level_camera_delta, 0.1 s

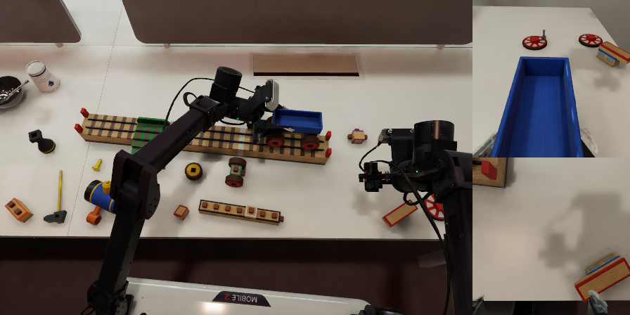R 337 675 273, 0 94 34, 100 0 0, 66. L 123 713 454, 95 30 -7, -7 -2 -100, 52. Camera 878, 0 90 44, 100 0 0

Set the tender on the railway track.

R500500500500500500501 L499496496502504496459
